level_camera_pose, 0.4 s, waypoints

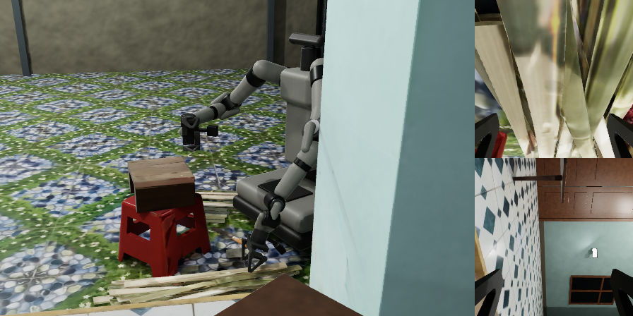R -169 542 1695, 16 1 -99, 1 -100 -1, 88. L 37 926 1447, -37 91 -16, 21 -9 -97, 89. Camera 1032, 0 34 94, 100 0 0
R458636674516501401501400499088 L509731612463591484521491403089

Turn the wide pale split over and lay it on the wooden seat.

L509735613462591483520490403055
